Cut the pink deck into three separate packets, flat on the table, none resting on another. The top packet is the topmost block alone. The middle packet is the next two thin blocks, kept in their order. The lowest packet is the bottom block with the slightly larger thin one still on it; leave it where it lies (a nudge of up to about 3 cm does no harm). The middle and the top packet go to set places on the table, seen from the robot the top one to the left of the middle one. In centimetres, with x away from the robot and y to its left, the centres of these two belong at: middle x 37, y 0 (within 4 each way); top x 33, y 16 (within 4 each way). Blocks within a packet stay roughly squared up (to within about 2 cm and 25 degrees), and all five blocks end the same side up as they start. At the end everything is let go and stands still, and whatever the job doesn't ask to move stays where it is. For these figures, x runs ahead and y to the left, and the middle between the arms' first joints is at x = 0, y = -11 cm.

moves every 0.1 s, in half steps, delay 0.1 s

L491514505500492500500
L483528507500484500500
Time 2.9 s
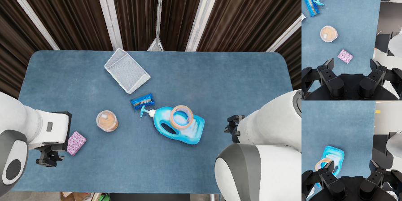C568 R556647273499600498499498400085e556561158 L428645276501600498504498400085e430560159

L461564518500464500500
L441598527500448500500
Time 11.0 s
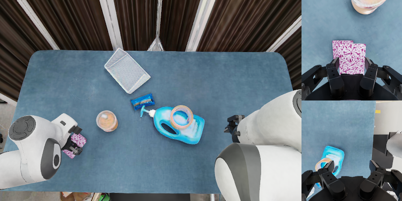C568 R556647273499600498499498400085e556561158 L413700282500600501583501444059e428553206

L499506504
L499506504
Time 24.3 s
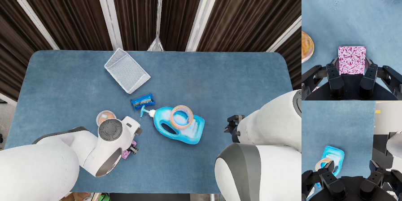C568 R556647273499600498499498400085e556561158 L468717284500600500583500444059e438561230

L500504500
hold
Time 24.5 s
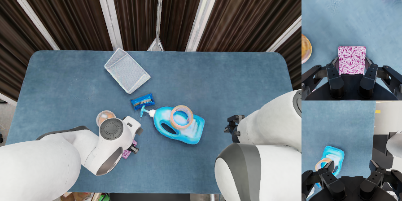C568 R556647273499600498499498400085e556561158 L468717284500600500583500444059e438562231

hold
hold
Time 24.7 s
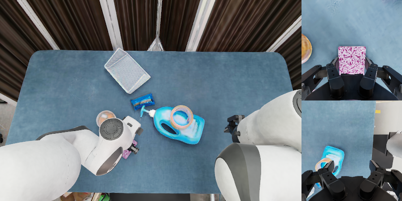C568 R556647273499600498499498400085e556561158 L468717284500600500583500444059e438562231

L498498500500502500526
L498498500500502500526
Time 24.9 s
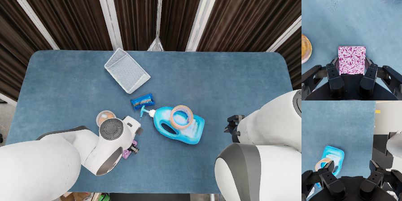C568 R556647273499600498499498400085e556561158 L468717284500600500583500444059e438562231

L498496500500502500525
L498494500502502500514
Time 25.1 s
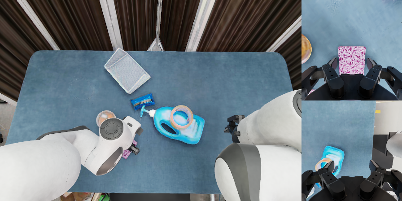C568 R556647273499600498499498400085e556561158 L468717284500600499583499444083e438562231

L498472500
L496452499
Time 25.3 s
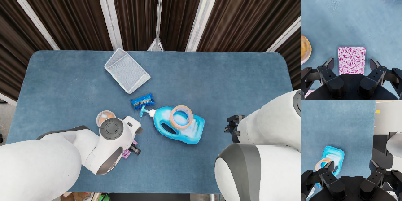C568 R556647273499600498499498400085e556561158 L468717284501600500583499444085e438562231

L496412497
L493374495
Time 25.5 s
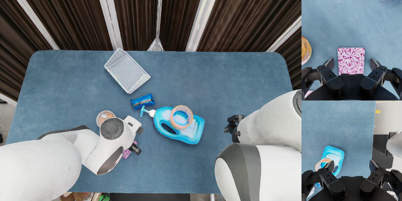C568 R556647273499600498499498400085e556561158 L470716285501600499583499444085e438561229

L485346494
L479334491
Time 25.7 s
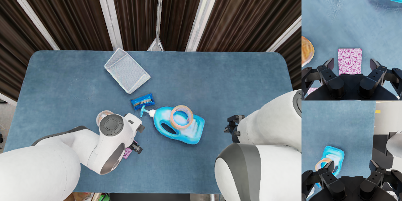C568 R556647273499600498499498400085e556561158 L470708286502600499583498444085e438558221

L478358485
L481386479
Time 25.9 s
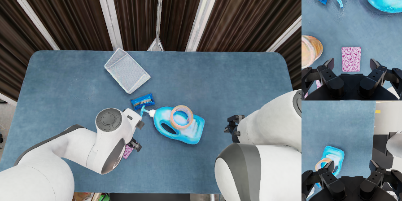C568 R556647273499600498499498400085e556561158 L469697287500600500583500444085e438555211

L488430476
L492464472
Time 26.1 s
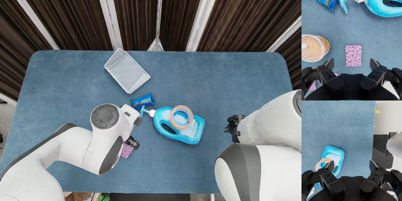C568 R556647273499600498499498400085e556561158 L468689288499600502583502444085e438553202

L496486471
L497494469
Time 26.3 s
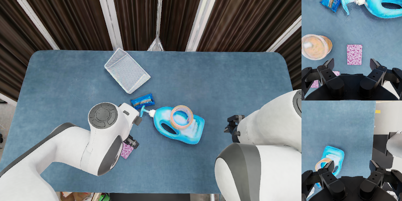C568 R556647273499600498499498400085e556561158 L468689288499600502583502444085e438553201

L499494469
L498492475
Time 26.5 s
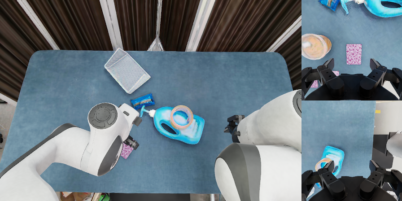C568 R556647273499600498499498400085e556561158 L468689286500600500582500443085e438553201

L496488483
L495486491
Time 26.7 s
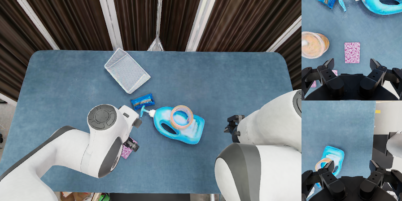C568 R556647273499600498499498400085e556561158 L468689284500600500582500443085e438553200

L497490495
L498494500
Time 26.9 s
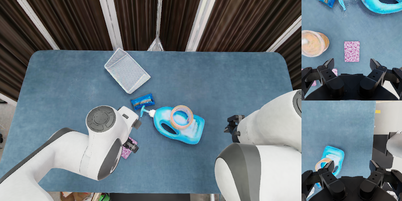C568 R556647273499600498499498400085e556561158 L468688284500600500582500443085e438553197

hold
L502504502
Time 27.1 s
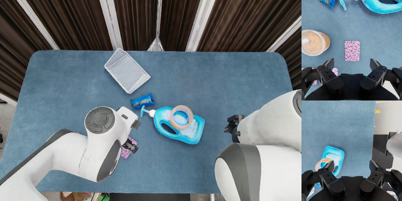C568 R556647273499600498499498400085e556561158 L467687284500600501582501443085e438553196

L502506502
L502506502
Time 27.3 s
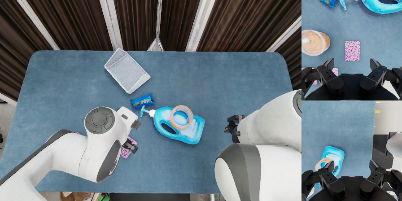C568 R556647273499600498499498400085e556561158 L467688283500600501582501443085e438553196

L502506502
L502506502
L502506502
L504506503
L502506502
L504506503
L504506503
L504504503
L503502505
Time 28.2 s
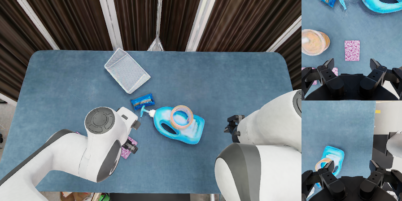C568 R556647273499600498499498400085e556561158 L467688283500600500582500443085e438553197

L503500507
L503498507
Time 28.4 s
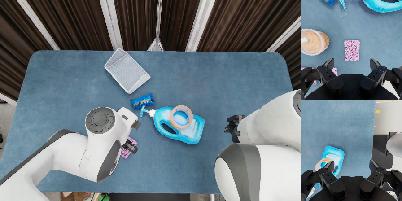C568 R556647273499600498499498400085e556561158 L468688283500600500582500443085e438553197

L503498507
L501498506
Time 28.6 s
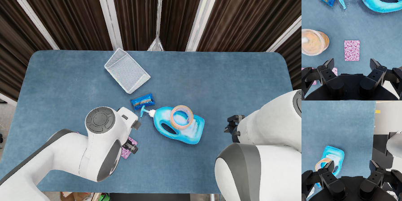C568 R556647273499600498499498400085e556561158 L468688284500600500582500443085e438553197

L501498504
hold
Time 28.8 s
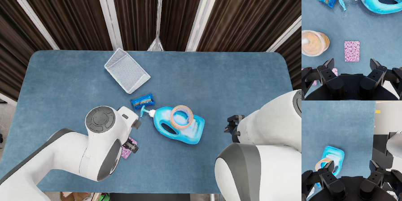C568 R556647273499600498499498400085e556561158 L468688284500600500582500443085e438553197

done
